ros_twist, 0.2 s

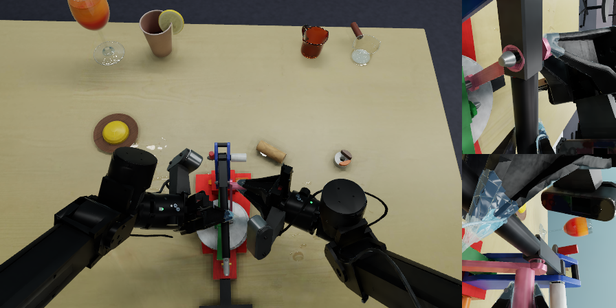R 392 -36 109, 47 86 -19, 39 -1 92, 13. L 335 -2 110, 7 -86 -50, -8 -51 86, 15. Camera 158 -11 746, 42 0 -91, -1 -100 0

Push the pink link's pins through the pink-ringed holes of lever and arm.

right_twist: {linear: {x: 0.004, y: 0.008, z: -0.001}, angular: {x: 0.00, y: 0.00, z: 0.00}}
right_gripper: {position: 0.000}
left_twist: {linear: {x: 0.000, y: 0.000, z: 0.000}, angular: {x: 0.00, y: 0.00, z: 0.00}}
left_gripper: {position: 0.000}
